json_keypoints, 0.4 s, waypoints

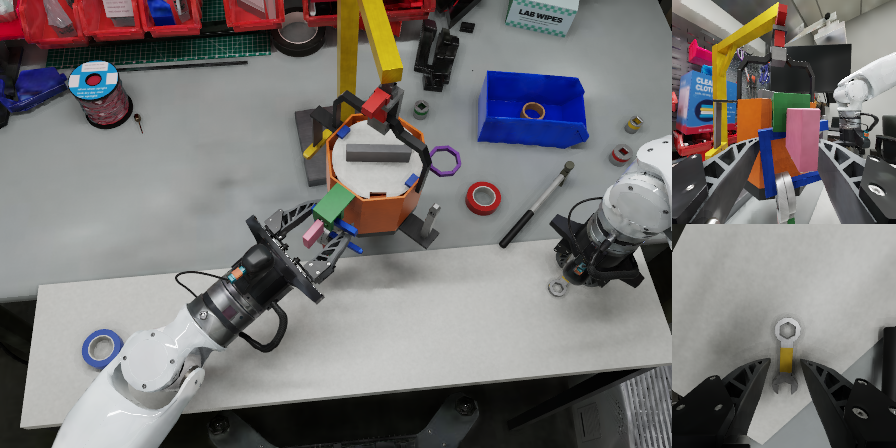R 408 -358 15, 1 -1 -100, 77 64 0, 33. L 451 21 192, 58 -79 21, -80 -59 -3, 48. Camera 94 51 899, 44 -4 -90, -8 -100 0
{"right": {"points": [406.9, -357.1, 134.8, 387.4, -375.2, 14.8, 427.9, -341.5, 14.7]}, "left": {"points": [381.9, 115.3, 166.5, 423.8, 0.4, 191.0, 478.3, 40.7, 193.1]}}

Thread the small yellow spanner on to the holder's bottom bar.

{"right": {"points": [406.6, -356.9, 134.1, 399.9, -364.5, 14.1, 415.3, -351.7, 14.1]}, "left": {"points": [382.0, 115.2, 166.3, 424.2, 0.6, 191.0, 478.1, 40.5, 192.9]}}
